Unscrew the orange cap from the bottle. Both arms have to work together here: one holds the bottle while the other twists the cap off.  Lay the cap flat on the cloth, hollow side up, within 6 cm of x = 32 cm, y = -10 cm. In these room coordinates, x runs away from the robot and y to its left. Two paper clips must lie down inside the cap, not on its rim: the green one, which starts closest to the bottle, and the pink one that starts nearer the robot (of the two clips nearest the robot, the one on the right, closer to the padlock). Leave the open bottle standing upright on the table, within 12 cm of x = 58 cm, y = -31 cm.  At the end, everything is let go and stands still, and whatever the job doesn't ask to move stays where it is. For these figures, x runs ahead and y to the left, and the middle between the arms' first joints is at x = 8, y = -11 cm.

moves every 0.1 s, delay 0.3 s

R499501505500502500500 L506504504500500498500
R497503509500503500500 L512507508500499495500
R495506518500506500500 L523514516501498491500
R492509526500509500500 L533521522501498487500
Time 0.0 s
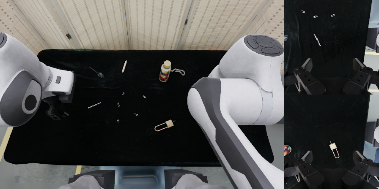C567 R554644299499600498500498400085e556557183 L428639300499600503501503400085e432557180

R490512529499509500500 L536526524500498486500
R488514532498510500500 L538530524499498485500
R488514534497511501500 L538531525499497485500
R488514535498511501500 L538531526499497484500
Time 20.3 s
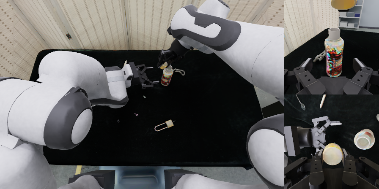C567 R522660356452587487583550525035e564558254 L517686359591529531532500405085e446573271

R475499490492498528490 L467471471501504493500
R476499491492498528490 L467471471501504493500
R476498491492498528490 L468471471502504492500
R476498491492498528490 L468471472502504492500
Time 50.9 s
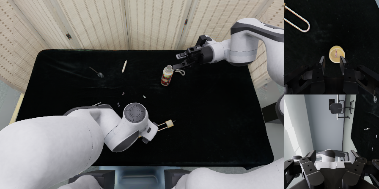C567 R534646351404500471500600500070e597583269 L493703288500600502444502417032e444552235

L512512540495507500500
L512514541495508500500
L512515543495509500500
L512513549496509501500
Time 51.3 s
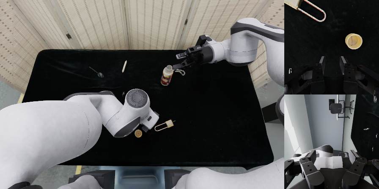C567 R534646351404500471500600500070e597583269 L494700301500600505438503422032e443553240

L510513542496507501500
L510513544496507501500
L510514545496508501500
L510514549497509501500
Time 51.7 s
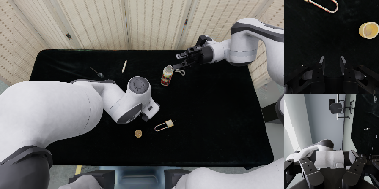C567 R534646351404500471500600500070e597583269 L496700312500600503432503426032e442557248

L508514541497508501500
L507518538497506501500
L506521533497505501500
L505522530497504501500
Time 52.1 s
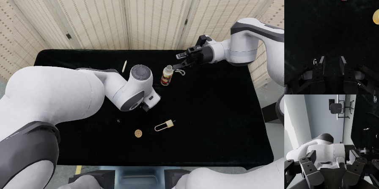C567 R534646351404500471500600500070e597583269 L498700324500600503428502431032e442560256

L504521527497504501500
L503519522497504502500
L502520518498503502500
L502520515498502502500
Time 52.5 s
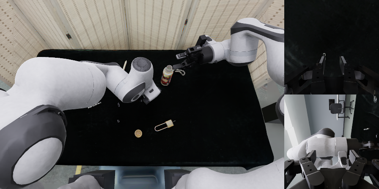C567 R534646351404500471500600500070e597583269 L500701332501600502425503434032e442564262

L501521513498502502500
L501522512498502502500
L501521511498502502500
L502521509498502502500
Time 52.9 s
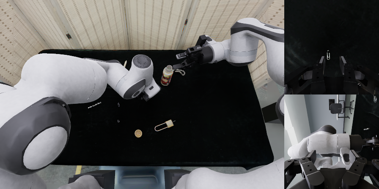C567 R534646351404500471500600500070e597583269 L500704336502600502424502435032e442567266

L502520508499502502500
L502518507499502502500
L502516507
L502515507
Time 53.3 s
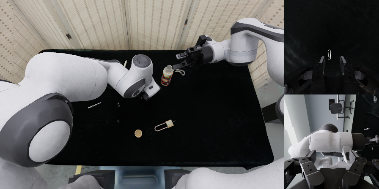C567 R534646351404500471500600500070e597583269 L500706337502600501424502435032e441568268

L502514507
L502514507
L502513506
L502510504
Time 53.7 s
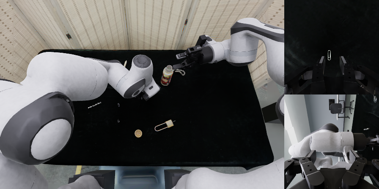C567 R534646351404500471500600500070e597583269 L500707337502600501424502435032e442569268

L501506502
hold
L498497500
L498495499
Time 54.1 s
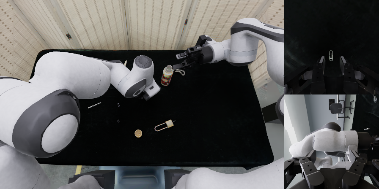C567 R534646351404500471500600500070e597583269 L501710339500600500423501436032e443572271

L498495498
L498496498
L498496498
L498496498
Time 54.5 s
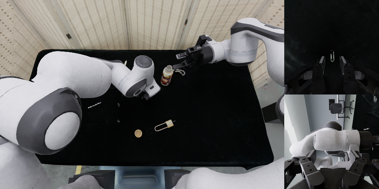C567 R534646351404500471500600500070e597583269 L501711340501600500423500436032e443573272

L498496498
L499497497
L499499497
L499500496
L499501496
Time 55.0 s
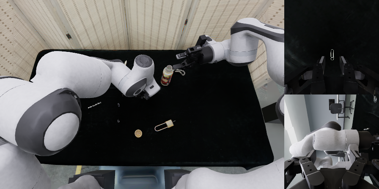C567 R534646351404500471500600500070e597583269 L500710340500600500423500436032e443572272

L500501496
L500500498
hold
hold
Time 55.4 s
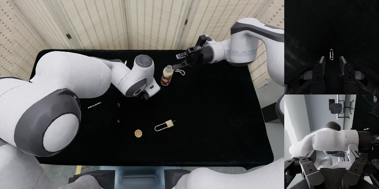C567 R534646351404500471500600500070e597583269 L500710339500600500423500436032e443572271

hold
hold
hold
hold
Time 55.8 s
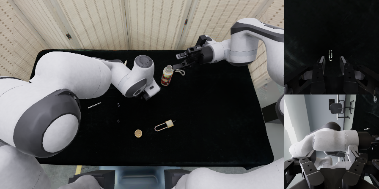C567 R534646351404500471500600500070e597583269 L500710339499600500423500436032e443572271

L502502500500499500492
L504503499500499500492
L506504499500499499493
L507505499
L508506499
L508507499
